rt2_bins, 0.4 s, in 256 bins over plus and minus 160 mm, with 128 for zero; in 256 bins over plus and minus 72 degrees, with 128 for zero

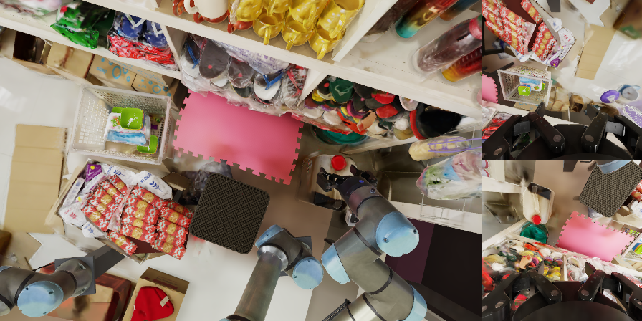R 368 -537 839, 46 0 -89, 1 100 0, 88. L 369 534 833, 46 0 -89, 0 100 0, 88. Camera 366 -223 1629, 6 -4 -100, -8 -100 4

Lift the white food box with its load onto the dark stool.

0 137 156 117 130 130 118 0 147 118 110 125 131 140 0
